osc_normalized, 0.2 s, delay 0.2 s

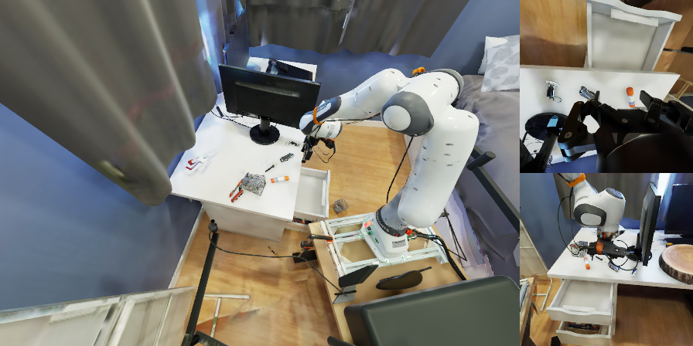R 449 237 115, -11 25 -96, -94 28 19, 88. Camera -216 602 1046, 54 -10 -84, -18 -98 0

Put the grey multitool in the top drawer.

[0.096, 0.087, -0.035, -0.060, -0.060, 0.215, -0.64]
